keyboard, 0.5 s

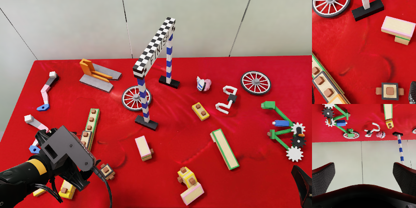R 307 432 107, -8 52 85, -100 -5 -6, 100. L -200 518 188, 33 76 56, 69 21 -69, 89. Camera 693, -3 85 52, 100 4 0

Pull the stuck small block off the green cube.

L> d82 f69 w34 k14 e14 j6 x1
